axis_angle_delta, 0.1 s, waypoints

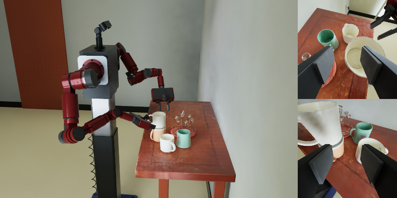R 373 -231 156, 69 51 -51, 60 -80 0, 44. L 452 -97 221, 17 -63 -76, -96 -28 2, 44. Camera 516 -1777 904, -10 93 -34, 99 10 0

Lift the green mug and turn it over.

right position: 3.7 -1.1 -0.5; rotation: -0.41 -0.10 -0.91 5.2; gripper: 4.4
left position: -0.1 0.0 -0.1; rotation: 0.39 0.89 -0.23 0.2
